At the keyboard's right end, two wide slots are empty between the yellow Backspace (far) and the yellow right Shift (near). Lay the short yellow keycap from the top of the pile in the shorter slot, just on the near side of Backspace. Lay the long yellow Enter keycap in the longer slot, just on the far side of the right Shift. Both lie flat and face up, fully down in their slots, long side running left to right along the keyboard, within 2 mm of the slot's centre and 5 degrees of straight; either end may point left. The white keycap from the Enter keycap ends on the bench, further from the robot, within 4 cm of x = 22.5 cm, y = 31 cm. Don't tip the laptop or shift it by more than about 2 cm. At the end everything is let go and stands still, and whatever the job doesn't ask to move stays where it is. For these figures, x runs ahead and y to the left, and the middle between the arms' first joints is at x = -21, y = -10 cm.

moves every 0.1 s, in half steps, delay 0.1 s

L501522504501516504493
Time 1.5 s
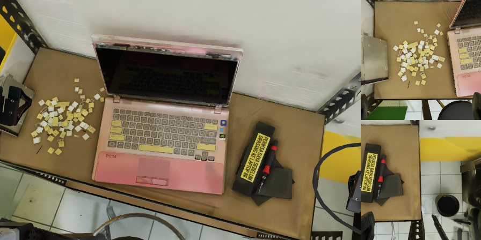C571 R582653268515587547597497475098 L410652310508590542598500480098

L501544506499530506493
L503564508499544510489
L504562512503552510492
L506556515507556509489
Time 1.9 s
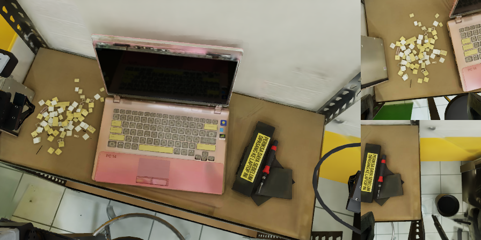C571 R582653268515587547597497475098 L409663310511593536593503464085

L506552517509558509493
L508554517509560509489
L508558517507560507492
L508562517505560507489
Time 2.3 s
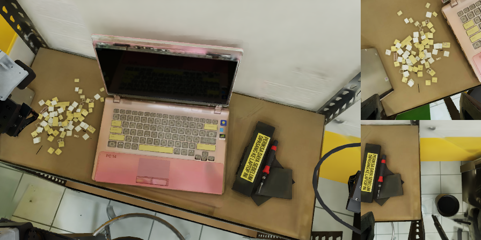C571 R582653268515587547597497475098 L409672312515593533580508441071

L506566517503560508493
L506568517503560508489
L506568515503560508492
L506568515503560508489
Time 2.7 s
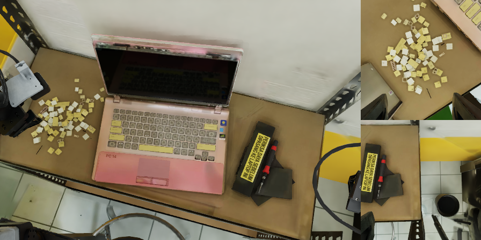C571 R582653268515587547597497475098 L408683314518594528560511421057

L508568513503560508492
L506570513503558506489
L506572511501558506492
L506576511501558506489
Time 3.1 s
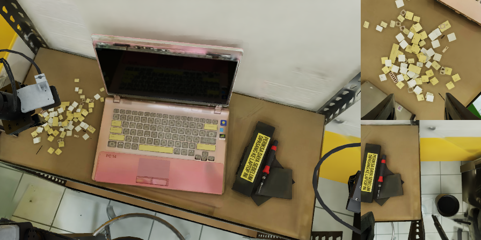C571 R582653268515587547597497475098 L408693316520595523539513409045

L506578511501558506493
L505556505501544504500
L503550508500534502495
L501544506500526500495
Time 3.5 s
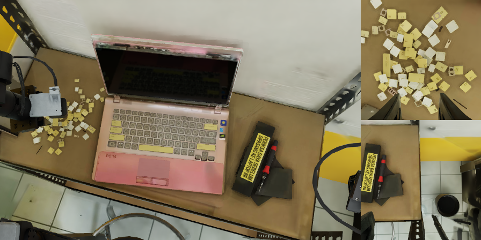C571 R582653268515587547597497475098 L408705319521596518514515402034

L501548504498520500500
L500548498496516501500
L499534496496512499500
L498528496496508499500
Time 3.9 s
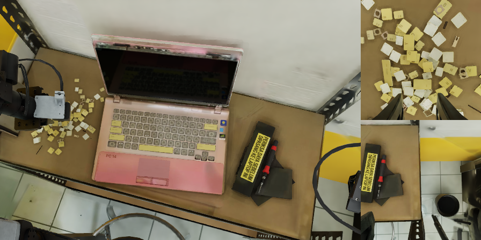C571 R582653268515587547597497475098 L407710321521596517506516402032

L497524494496504499500
L495526493496502499500
L495528491494502497500
L493528493494500497500
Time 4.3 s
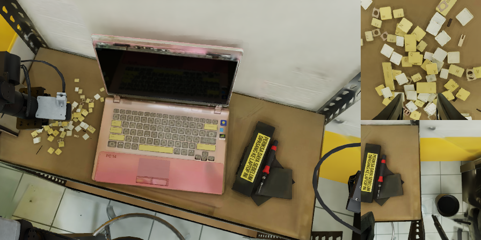C571 R582653268515587547597497475098 L407713322521596518504518402032

L495528493492500497500
L498522488494500497500
L500516486494502497500
L500512484494502497500
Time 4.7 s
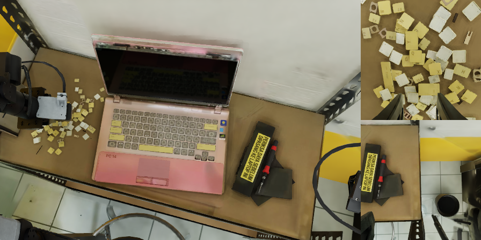C571 R582653268515587547597497475098 L406715323521596518504518402032

L500508486494500497500
L500508484492500497500
L500510484492500497500
L500510484492500497500
L500508484492500497500
L500510484492500497500
L500510484492500497500
L500508484492500497500
L500508484492500497500
L500510484492500497500
L500508484492500497500
L500508484492500497500
L500510484492500497500
L500508484492500497500
L500508484492500497500
L500508484492500497500
L500508484492500497500
L500508484492500497500
L500508484492500497500
